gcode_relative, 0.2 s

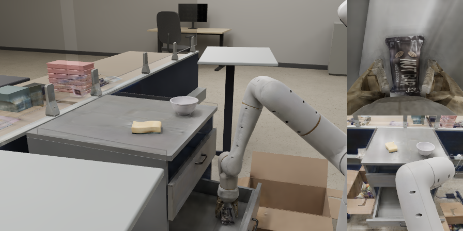R 521 -138 -457, 0 0 -100, 96 29 1, 78. Camera 293 1282 520, 31 -90 -32, -95 -32 -1

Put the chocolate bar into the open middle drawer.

G91 G1 X0.9 Y0.5 Z1.8 A0.1 B-0.2 C0.0 S79.6
